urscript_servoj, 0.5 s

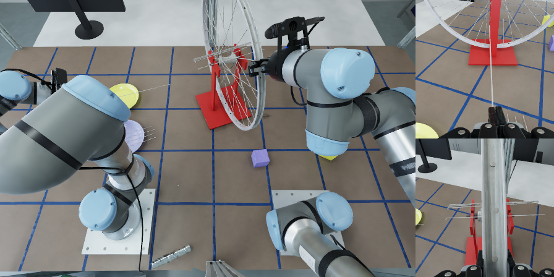R joints 106 -126 118 -135 -87 -3, 358 -116 491, 72 26 -64, 35 -94 0, 24. L joints -32 -84 -117 -110 47 142, 409 434 258, 29 -77 -56, -93 -35 0, 4. Camera -114 24 942, 46 0 -89, 0 -100 0
servoj([1.8586, -2.2004, 2.0618, -2.3501, -1.5174, -0.0518]) # right
rq_move(184) # right
servoj([-0.5622, -1.4601, -2.0362, -1.9279, 0.8268, 2.4770]) # left
rq_move(243) # left

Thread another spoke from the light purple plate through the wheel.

rq_move(254) # right
servoj([-0.6921, -1.1819, -1.9854, -2.1759, 0.7304, 2.3502]) # left
rq_move(255) # left
